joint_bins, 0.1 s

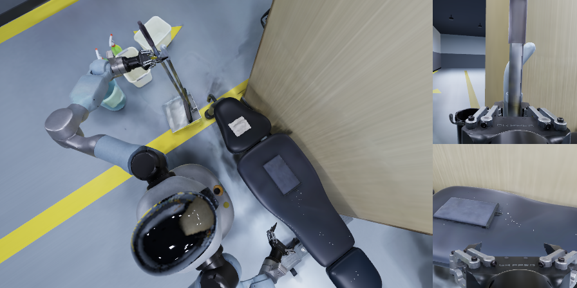R joints -111 77 72 135 19 -33 -38, 297 -335 565, 78 21 -59, 25 -97 -2, 104. L joints 137 -35 -91 -73 -90 -21 69, 290 660 747, 95 -32 -2, -32 -95 1, 26. Camera 143 26 1634, 11 16 -98, 82 -57 0

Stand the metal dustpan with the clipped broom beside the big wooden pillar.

128 128 128 128 128 128 128 255 125 131 131 133 127 127 126 0
